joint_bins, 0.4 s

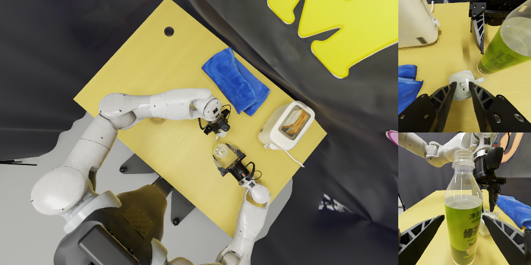R joints -75 -42 57 -82 41 -14 64, 383 -96 104, 12 98 -16, 99 -12 0, 82. L joints 25 -67 -18 -73 -11 36 -66, 470 -28 91, -3 -47 -88, -100 7 0, 27. Camera 351 11 905, 4 4 -100, 66 -75 0

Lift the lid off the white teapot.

128 128 128 128 128 128 128 234 128 128 128 128 128 128 128 82
